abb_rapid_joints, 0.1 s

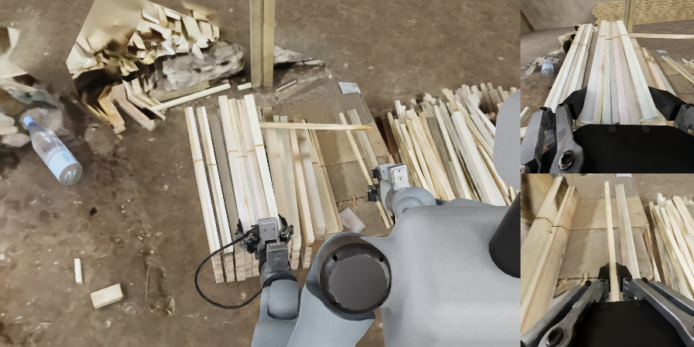R joints -30 72 -47 77 71 -16 47, 525 34 110, 65 16 -75, 25 -97 0, 12. L joints 114 -69 -35 -120 -23 2 -18, 339 349 269, 89 19 -41, 19 -98 -4, 92. Camera -343 343 1507, 55 0 -84, 0 -100 0
T_ROB_R: MoveAbsJ [-29.9,72.4,-47.3,77.4,70.6,-15.9,46.6], vmax, fine, tool0;
T_ROB_R: g_MoveTo 11.7;
T_ROB_L: MoveAbsJ [113.6,-68.7,-35.2,-120.3,-23.1,2.3,-18.1], vmax, fine, tool0;
T_ROB_L: g_MoveTo 92.2;

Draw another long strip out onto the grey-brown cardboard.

T_ROB_R: MoveAbsJ [-29.7,73.7,-47.0,75.2,70.8,-15.2,46.1], vmax, fine, tool0;
T_ROB_R: g_MoveTo 0.0;
T_ROB_L: g_MoveTo 54.9;
